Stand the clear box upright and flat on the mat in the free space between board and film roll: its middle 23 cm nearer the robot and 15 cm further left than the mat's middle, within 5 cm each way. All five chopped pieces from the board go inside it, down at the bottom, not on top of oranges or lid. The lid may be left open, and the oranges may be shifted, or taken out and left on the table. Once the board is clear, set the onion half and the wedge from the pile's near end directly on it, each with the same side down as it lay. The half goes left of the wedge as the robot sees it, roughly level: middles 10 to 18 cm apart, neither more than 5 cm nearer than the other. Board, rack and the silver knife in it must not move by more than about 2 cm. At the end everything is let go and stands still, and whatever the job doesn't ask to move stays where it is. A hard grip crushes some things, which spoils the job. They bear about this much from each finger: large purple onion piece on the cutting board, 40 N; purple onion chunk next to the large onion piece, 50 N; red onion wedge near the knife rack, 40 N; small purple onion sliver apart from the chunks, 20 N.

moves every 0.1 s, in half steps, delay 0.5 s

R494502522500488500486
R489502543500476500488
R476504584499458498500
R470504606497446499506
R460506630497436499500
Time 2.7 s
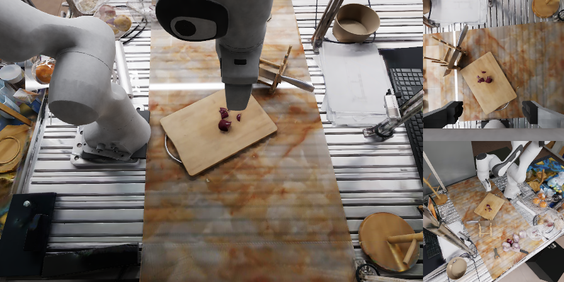C567 R510629342500600503497503400078e395542343

R461508634498430501500
R452510630500428500500
R444512625500430500500
R432516616500430500500
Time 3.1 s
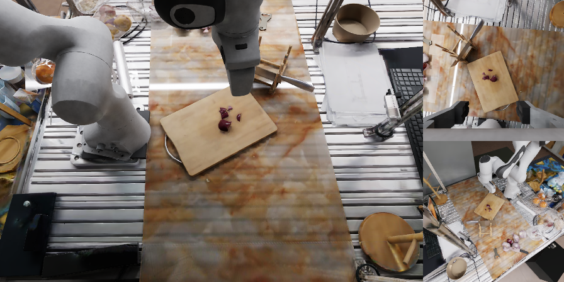C567 R506629357500600502527502404064e394543339

R424518614500430500500
R413522606500430500500
R404522602500430500500
R396524588501432502500
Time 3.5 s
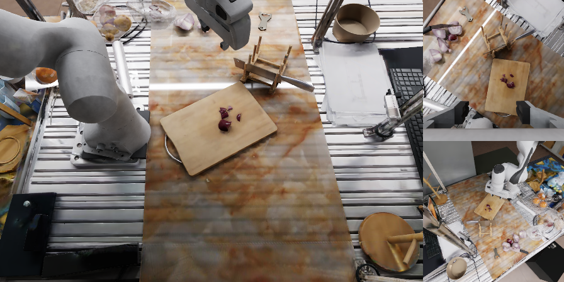C567 R496631384500600500572500431064e395543332

R392526581501432502500
R385530569501434502500
R381532562503434501500
R374534550501434502500
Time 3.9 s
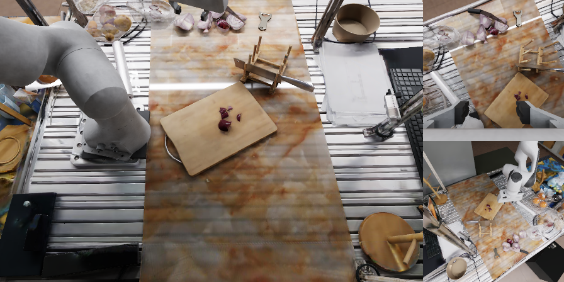C567 R478635407500600499597500478064e400542326

R371534540500434500500
R368536530500434500500
R368538521501436502500
R369540507501438502500
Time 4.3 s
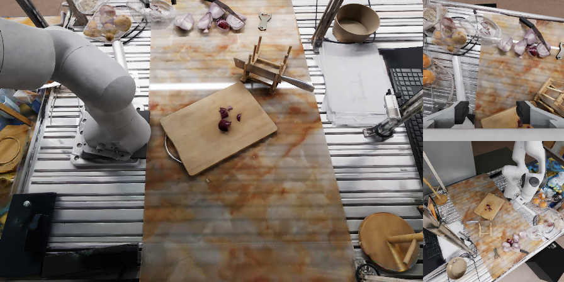C567 R453640422500600500596500529064e406540324

R368542501501438502500
R367542487500438500500
R369544479500438500500
R371546469501440502500
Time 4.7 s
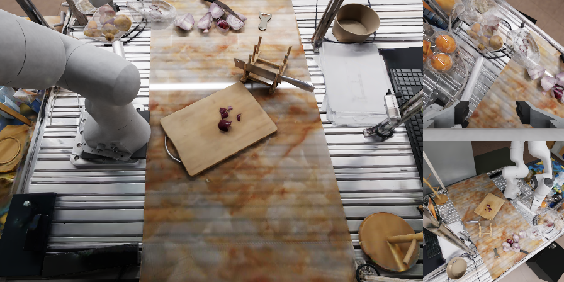C567 R426647428500600500570500571064e412539325

R370546465499440503500
R382542465498446501500
R393536473500452500500
R428526483500466500500
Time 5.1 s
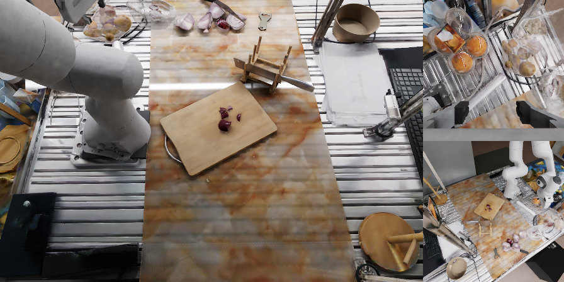C567 R398656426501600500530500595064e415537331

R452518488500478500500
R483506498500490500500
R493502499
hold
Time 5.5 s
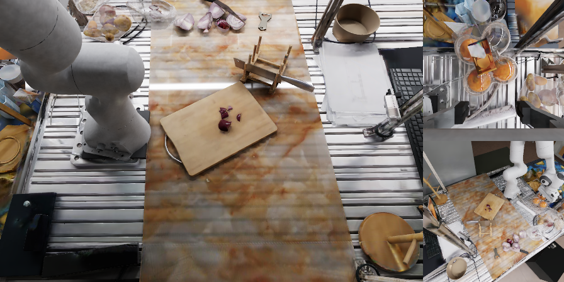C567 R373664418500600500489500599064e415536340

hold
hold
hold
R488514495500496500500
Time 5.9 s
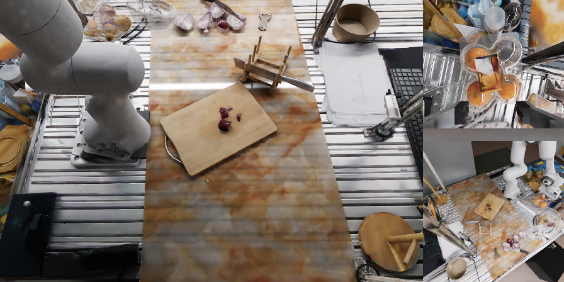C567 R367666417500600500479500598064e414536347

R478526489500492500500
R465538483500488500500
R461540483501484502500
R464538486501486502500
R474536490500492500500
R487526498
R493518499502498499500
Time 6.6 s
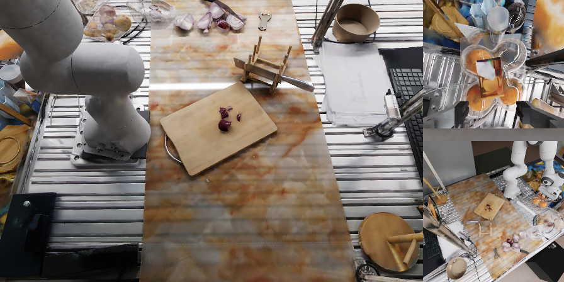C567 R364671414500600499474501596064e414537353

R497516499
R499516498
R498512501500500500494
R499504503500500500494
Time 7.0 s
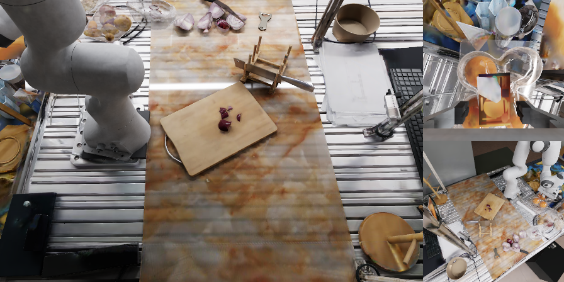C567 R358678412499600499467501594064e414539364

R498498501500500500487
R499498498500500500487
R500498500500500500494
R500500500499500498487
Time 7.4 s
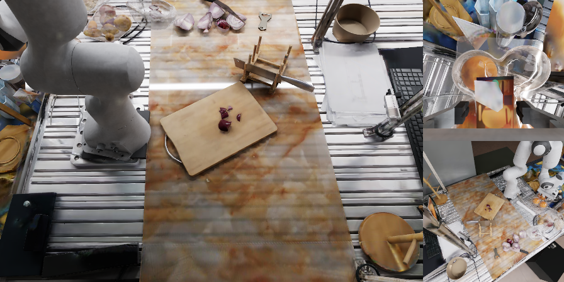C567 R358681411499600500466500594063e414540369

R500500500499500498494
R502500499500500500494
R502500499500500500494
R502500499500500500504
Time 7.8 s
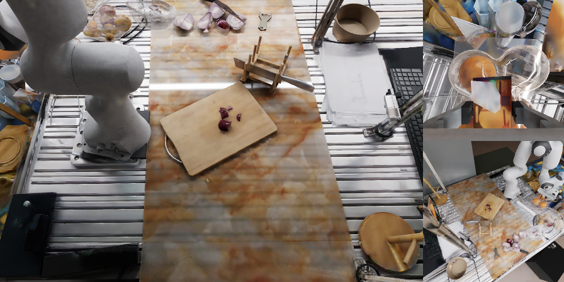C567 R357681412499600499466500594049e414540370

R500500500500510500500
R500500500500518500500
R499500498500518500500
R499500498500516500500
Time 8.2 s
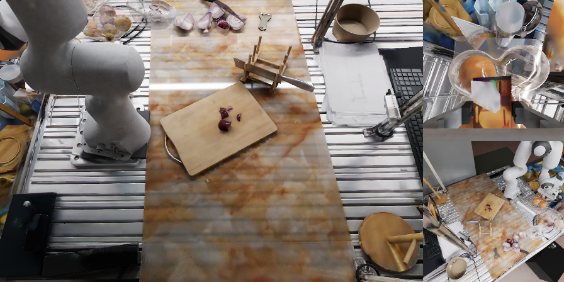C567 R358681412499600499466500594049e414540370

R499500498500510500500
hold
hold
hold
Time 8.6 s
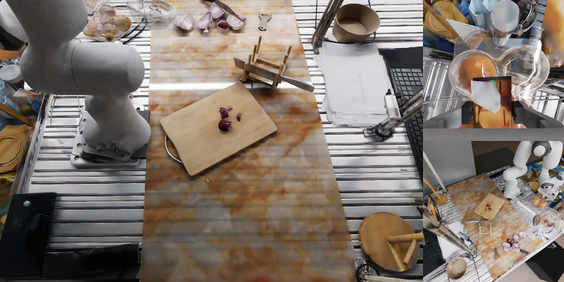C567 R358681412499600499475501597049e414540370

R494488497502498487507
R485476494504494475500
R474458494508496461500
R469454497509500458500
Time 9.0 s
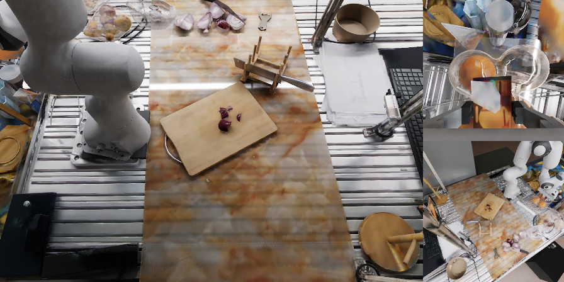C567 R357681412499600499480501598049e414540369

R465458499508500457500
R463462500507500455500
R460468497507500455500
R458468498507500455500
R455472498508500457500
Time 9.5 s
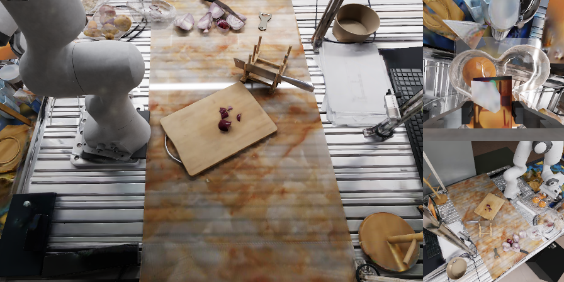C567 R354674410523597504478502597049e411540366

R452476497508502457500
R461484499505502465500
R470488501504500475500
R487494505501500490500
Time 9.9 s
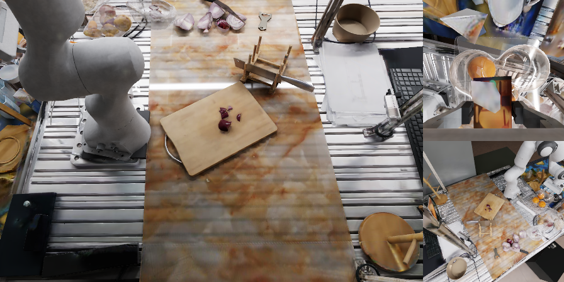C567 R346666409552585509478504597049e404544372

R496498505
R499500507
R498500505
R500500504
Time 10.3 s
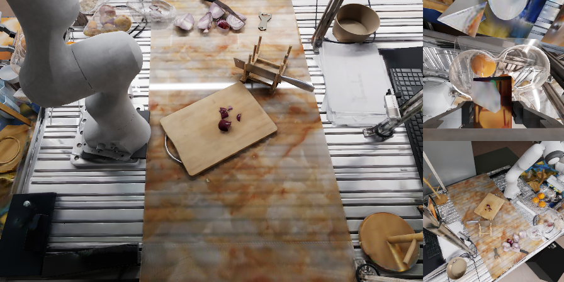C567 R339662407572568512479505598049e394552381

R500500504
hold
hold
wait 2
R500500500502500499529
